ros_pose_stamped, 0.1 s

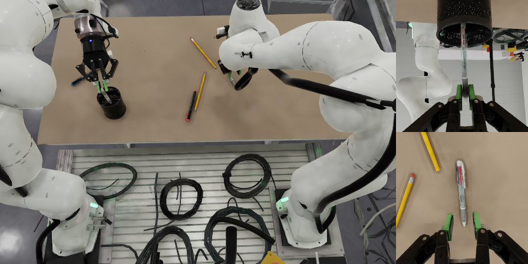R 471 -179 55, 1 0 -100, 32 -95 0, 32. L 327 271 186, -88 -16 -45, 18 -98 0, 10. Camera -227 -4 1049, 41 -3 -91, -3 -100 1
right_pose: {position: {x: 0.4712, y: -0.1789, z: 0.0553}, orientation: {x: -0.987, y: -0.164, z: -0.003, w: 0.000}}
right_gripper: {position: 0.0315}
left_pose: {position: {x: 0.3271, y: 0.2706, z: 0.1859}, orientation: {x: 0.848, y: 0.080, z: -0.522, w: 0.047}}
left_gripper: {position: 0.0099}

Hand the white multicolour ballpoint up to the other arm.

right_pose: {position: {x: 0.4707, y: -0.1797, z: 0.0471}, orientation: {x: -0.987, y: -0.163, z: -0.002, w: -0.001}}
right_gripper: {position: 0.0310}
left_pose: {position: {x: 0.3269, y: 0.2714, z: 0.1568}, orientation: {x: 0.849, y: 0.077, z: -0.520, w: 0.046}}
left_gripper: {position: 0.0001}
